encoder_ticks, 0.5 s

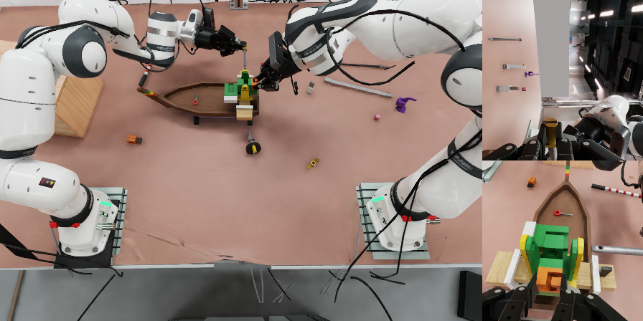R joints 44 12 -2 -129 82 148 -119, 411 -58 170, 1 71 -71, 100 -1 -1, 29. L joints -12 57 -15 -80 -85 103 45, 565 -11 190, -27 -96 1, 1 0 100, 15. Camera -225 8 1027, 37 -1 -93, -2 -100 0
2554,2186,2023,578,2983,3737,699,29,1906,2698,1879,1143,1078,3214,2561,15

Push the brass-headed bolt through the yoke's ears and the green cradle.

2554,2186,2023,578,2983,3737,699,0,1906,2678,1878,1108,1071,3220,2577,0
